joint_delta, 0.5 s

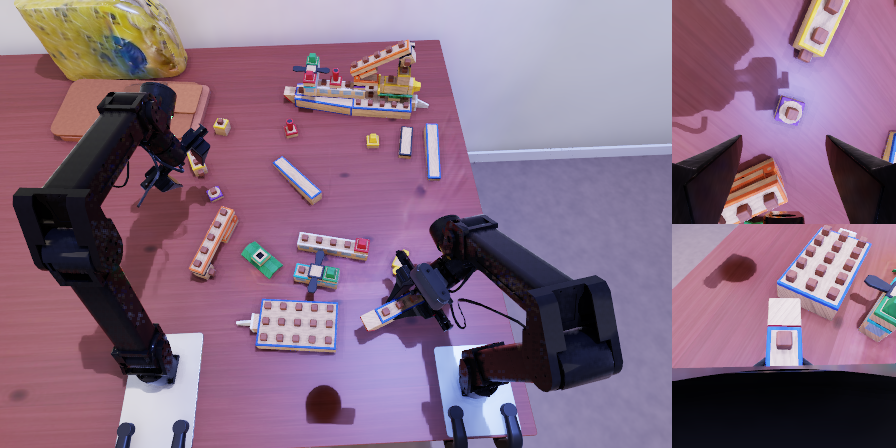R joints 14 82 41 -64 -46 -111, 122 -146 62, -36 65 -67, 87 49 1, 31. L joints 0 108 91 -63 4 -51, 393 297 121, 19 -5 -98, 76 -62 18, 61. Camera -110 -43 851, 47 2 -88, 4 -100 0

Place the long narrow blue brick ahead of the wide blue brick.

R486508447555536496469 L505643644509440654501
